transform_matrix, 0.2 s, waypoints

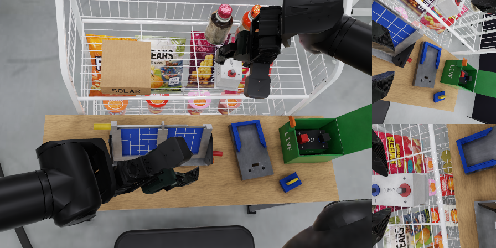R 559 -61 93, 22 -2 -97, 11 99 1, 64. L 295 68 78, 27 -70 -67, -93 -36 1, 32. Camera 133 204 854, 31 -15 -94, -5 -99 14
right matrix: -0.968 0.112 0.224 0.559 0.111 0.994 -0.017 -0.061 -0.225 0.008 -0.974 0.093; gripper: 0.064
left matrix: 0.249 -0.931 0.266 0.295 -0.619 -0.364 -0.696 0.068 0.745 0.008 -0.667 0.078; gripper: 0.032

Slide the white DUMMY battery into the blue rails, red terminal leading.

right matrix: -0.971 0.086 0.225 0.561 0.084 0.996 -0.020 -0.058 -0.226 0.000 -0.974 0.089; gripper: 0.063
left matrix: 0.248 -0.932 0.266 0.295 -0.620 -0.364 -0.695 0.068 0.745 0.007 -0.668 0.078
